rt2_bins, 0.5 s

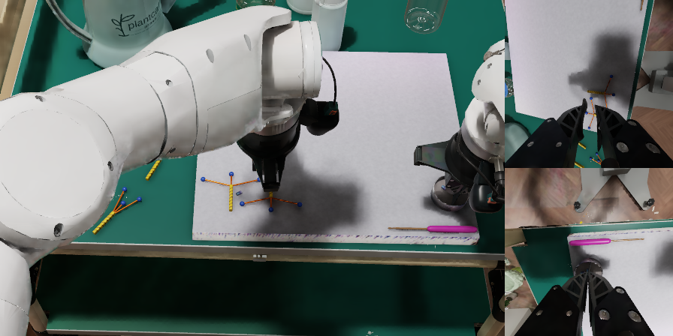R 558 -247 46, 17 0 -99, 4 100 1, 3. L 573 14 87, 20 1 -98, -98 -10 -20, 15. Camera 26 14 870, 56 1 -83, 4 -100 1

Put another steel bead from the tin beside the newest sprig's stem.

0 130 153 141 133 125 76 255 131 166 121 104 122 205 206
